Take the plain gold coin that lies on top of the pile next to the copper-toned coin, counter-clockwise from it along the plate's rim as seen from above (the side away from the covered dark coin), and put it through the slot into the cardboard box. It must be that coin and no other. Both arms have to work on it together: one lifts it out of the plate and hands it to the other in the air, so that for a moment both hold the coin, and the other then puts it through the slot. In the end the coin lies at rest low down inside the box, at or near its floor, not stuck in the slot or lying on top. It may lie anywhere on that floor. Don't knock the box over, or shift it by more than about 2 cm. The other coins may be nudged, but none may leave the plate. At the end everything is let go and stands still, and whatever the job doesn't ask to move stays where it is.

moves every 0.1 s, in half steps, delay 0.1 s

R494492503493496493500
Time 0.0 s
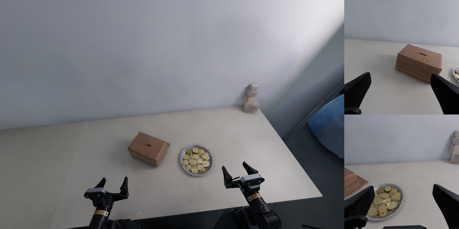C550 R568675317478519596597508521100 L431679306504527596599488499100

R490486505487492485500
R474468519472480468492
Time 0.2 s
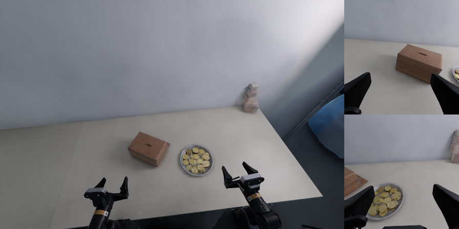C550 R568675318477523594597507522100 L431679306504527596599488499100

R460456531460470452492
R445456552453460439488
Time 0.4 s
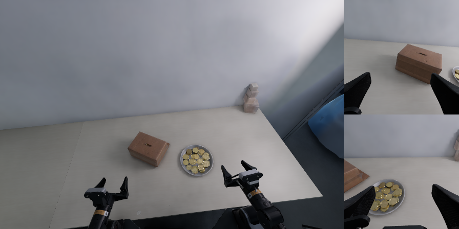C550 R566672319474532591596503527095 L431679306504527596599488499100

R435466565452454435492
R424490580452448435488
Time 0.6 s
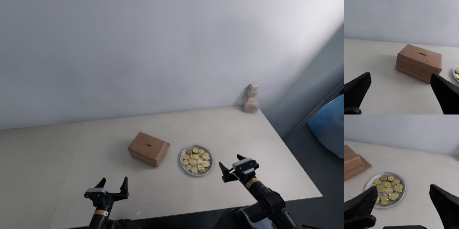C550 R560667324471553580591488541086 L431679306504527596599488499100

R415508584450444436492
R405536586450442439487
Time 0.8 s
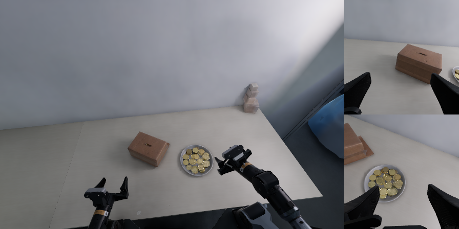C550 R554667332471569567580479556078 L431679306504527596599488499100

R399556586450440442491
R399582578453440448486
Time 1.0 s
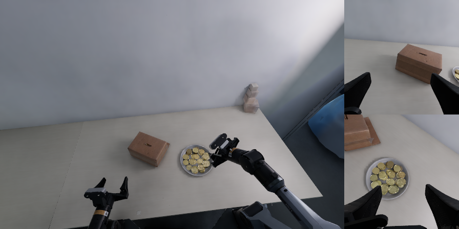C550 R547670337472579555570478568072 L431679306504527596599488499100

R403600571455440449490
R408614556458440454484
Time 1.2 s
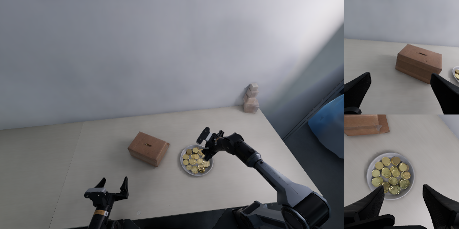C550 R536680346479592534551481584061 L431679306504527596599488499100

R414626545461442457489
R426634529464448463488
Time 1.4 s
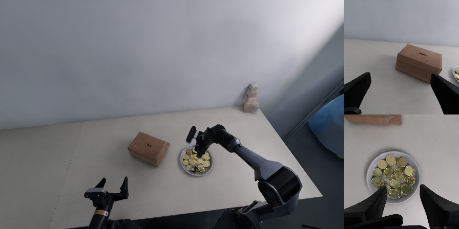C550 R529690350485597519535487593051 L431679306504527596599488499100

R434638517467452466493
R452624507472460474500
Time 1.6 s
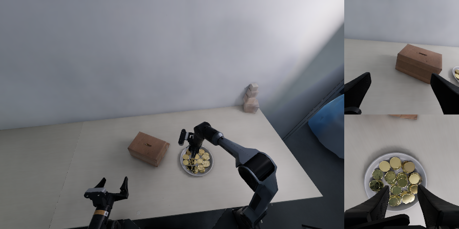C550 R524699352490599511524492597046 L431679306504527596599488499100

R466608501478468479500
R483574498487480488500
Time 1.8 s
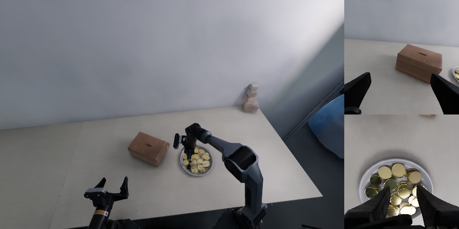C550 R519712352497600501512500599045 L431679306504527596599488499100

R493550499494486492500
R497524500498492496500
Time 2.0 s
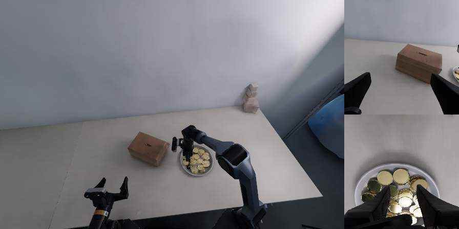C550 R519716352500600498509502600045 L431679306504527596599488499100

R497508503500494497500
hold
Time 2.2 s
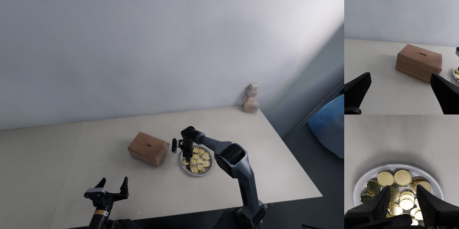C550 R519718351501600497508503600045 L431679306504527596599488499100

hold
hold
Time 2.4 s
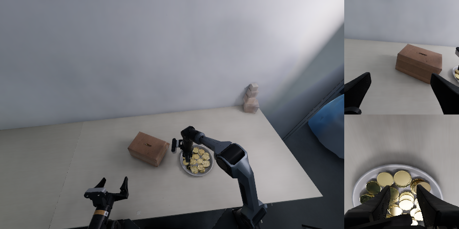C550 R519718351501600497508503600045 L431679306504527596599488499100

hold
hold
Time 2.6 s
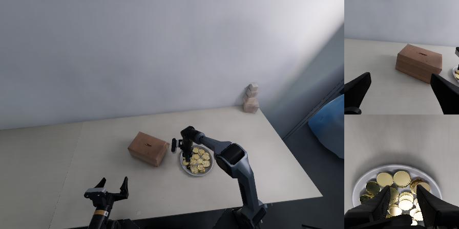C550 R519718352501600497507503600045 L431679306504527596599488499100

hold
hold
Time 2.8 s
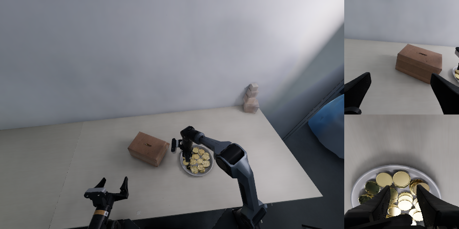C550 R518718352501600497506502600045 L431679306504527596599488499100

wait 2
R497508497
R494514495
R493522493
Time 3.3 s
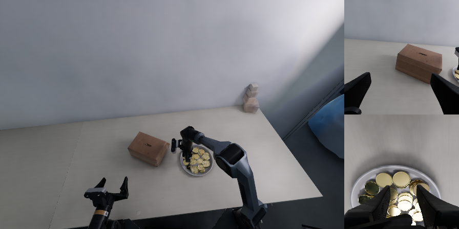C550 R518719352501600497506503600045 L431679306504527596599488499100

R493528493
R496532493
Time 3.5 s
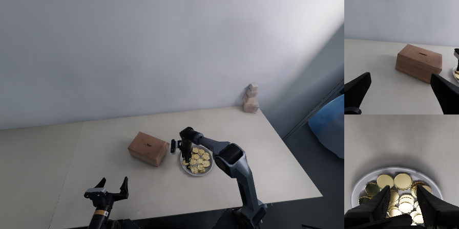C550 R518720351502600497505503600045 L431679306504527596599488499100

R498534496
R501530496
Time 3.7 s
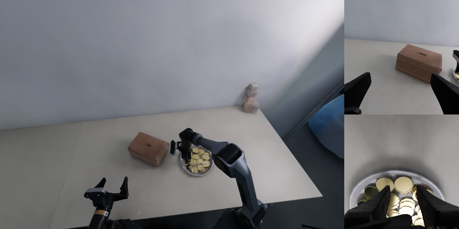C550 R517723351502600497504503600045 L431679306504527596599488499100

R503526497
R503518497
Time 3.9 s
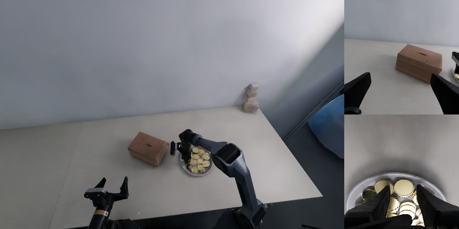C550 R517724351502600497504503600045 L431679306504527596599488499100

R503514497
R503512497
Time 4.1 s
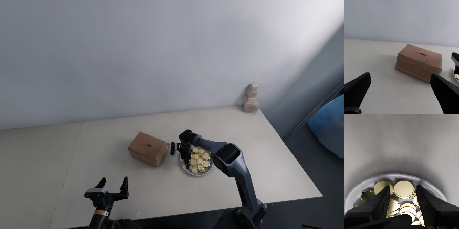C550 R517725351502600497504503600045 L431679306504527596599488499100

R503512497
R503512497
R503512497
R503510497
R503510497
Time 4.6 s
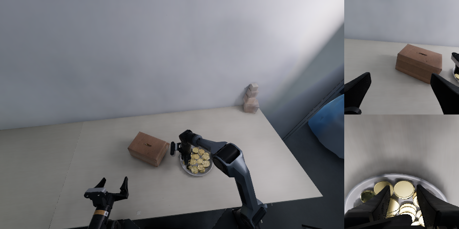C550 R517725351502600497505503600045 L431679306504527596599488499100

R503510497
R503510497
R501504499
R501500499
R501500499500502500484
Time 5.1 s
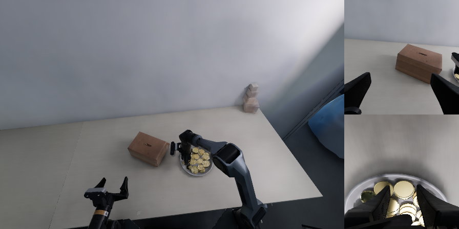C550 R517725351502600497505503600045 L431679306504527596599488499100

R501502499500502500484
R501502499500502500491
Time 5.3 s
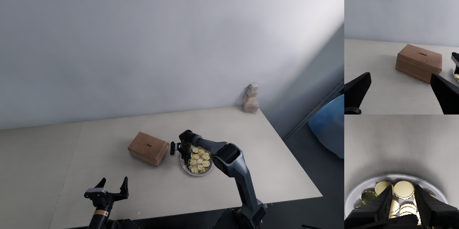C550 R517725351501600498505502600035 L431679306504527596599488499100

R503502497
R503502497
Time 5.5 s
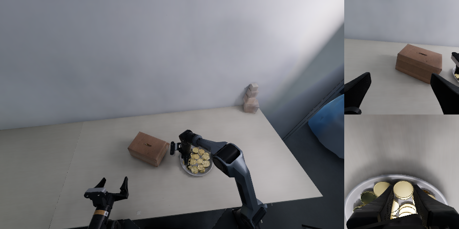C550 R517725351501600498505502600033 L431679306504527596599488499100

R503502497
R503498497499502499506
R503492497
R503478497
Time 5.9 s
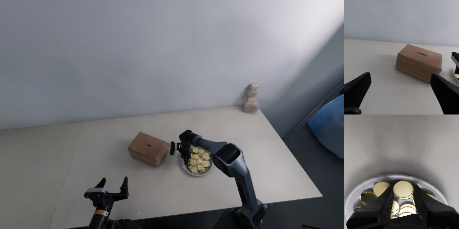C550 R517725351501600498506502600033 L431679306504527596599488499100

R501466499
R500462500
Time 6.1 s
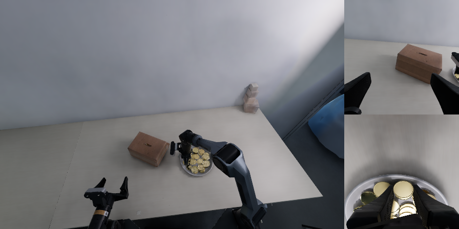C550 R517725351501600498506502600033 L431679306504527596599488499100

R499458501
R497462506
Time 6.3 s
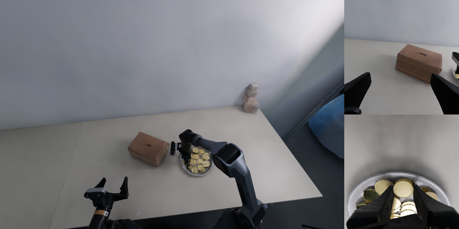C550 R517723350502600496506503600033 L431679306504527596599488499100

R496470507
R497476506
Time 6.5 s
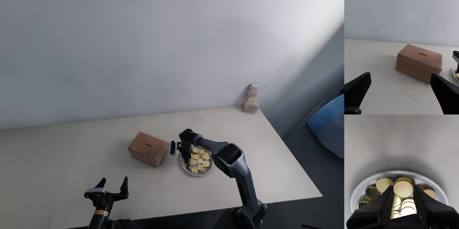C550 R517722350502600496506503600033 L431679306504527596599488499100

R497476506
R497476506
R496478504
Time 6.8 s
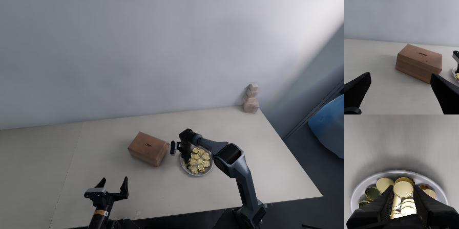C550 R517722350502600496506503600033 L431679306504527596599488499100

R496482504
R497488503
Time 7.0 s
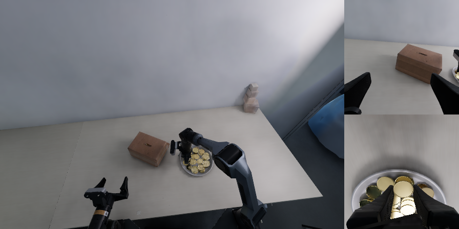C550 R517720351502600497506503600033 L431679306504527596599488499100

R499494501
hold
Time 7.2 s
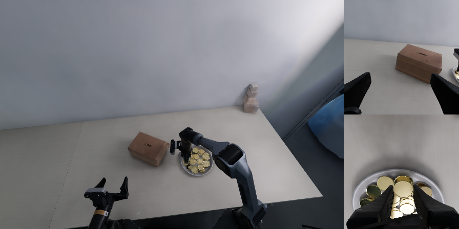C550 R517719351502600497506502600033 L431679306504527596599488499100

hold
hold
